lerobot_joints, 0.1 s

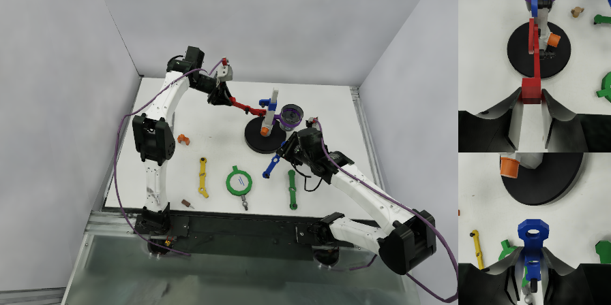R joints 31 64 45 -25 6 49, 268 -134 151, 67 28 -68, -15 -86 -50, 20. L joints -13 124 124 -64 61 61, 438 73 234, 2 -90 -43, -100 -2 0, 20. Camera -159 42 930, 47 3 -88, 6 -100 0
{"right_j1.pos": 31.4, "right_j2.pos": 64.2, "right_j3.pos": 45.3, "right_j4.pos": -24.8, "right_j5.pos": 5.8, "right_j6.pos": 48.6, "right_grip.pos": 21, "left_j1.pos": -13.1, "left_j2.pos": 124.1, "left_j3.pos": 124.2, "left_j4.pos": -63.9, "left_j5.pos": 61.3, "left_j6.pos": 60.7, "left_grip.pos": 21}

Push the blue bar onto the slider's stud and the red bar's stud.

{"right_j1.pos": 38.7, "right_j2.pos": 65.0, "right_j3.pos": 41.6, "right_j4.pos": -3.4, "right_j5.pos": 19.9, "right_j6.pos": 60.3, "right_grip.pos": 0, "left_j1.pos": -13.1, "left_j2.pos": 124.1, "left_j3.pos": 124.2, "left_j4.pos": -63.9, "left_j5.pos": 61.3, "left_j6.pos": 60.7, "left_grip.pos": 0}
